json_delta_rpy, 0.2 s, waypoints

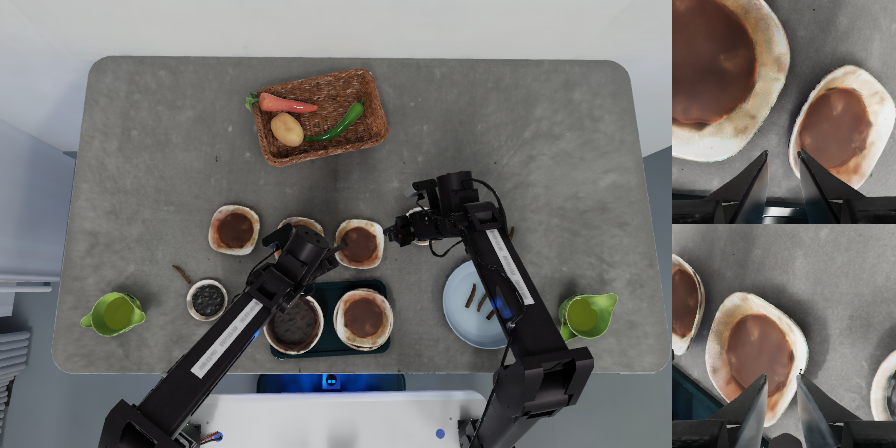R 427 -136 63, 4 60 -80, 29 -77 -57, 18. L 374 7 57, 29 -34 -90, 40 -81 44, 19. Camera 303 -6 853, 18 -1 -98, -1 -100 1

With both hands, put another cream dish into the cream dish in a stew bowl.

{"right": {"position": {"x": 8.6, "y": 3.1, "z": -8.6}, "rotation": {"roll": 0.8, "pitch": -0.2, "yaw": 1.5}, "grip": 0.22}, "left": {"position": {"x": -1.1, "y": -18.7, "z": -2.6}, "rotation": {"roll": -4.0, "pitch": 1.2, "yaw": -2.6}, "grip": 0.22}}
